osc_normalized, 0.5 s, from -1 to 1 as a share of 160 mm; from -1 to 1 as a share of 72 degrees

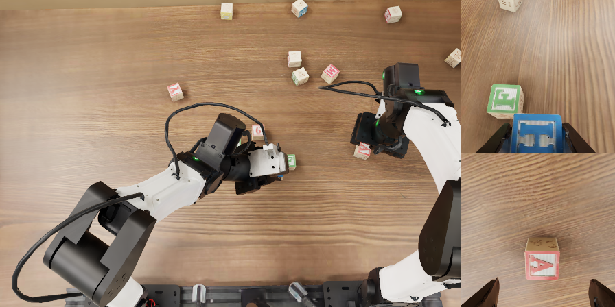R 329 -276 68, 9 -1 -100, -34 -94 -2, 63. L 267 -58 67, 6 -78 -62, -100 -6 -2, 30. Camera 41 26 898, 31 1 -95, -2 -100 -2

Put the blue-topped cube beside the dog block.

[0.002, -0.012, -0.229, 0.003, 0.063, -0.003, -0.29, 0.009, 0.003, -0.171, 0.022, 0.030, 0.001, 1.00]
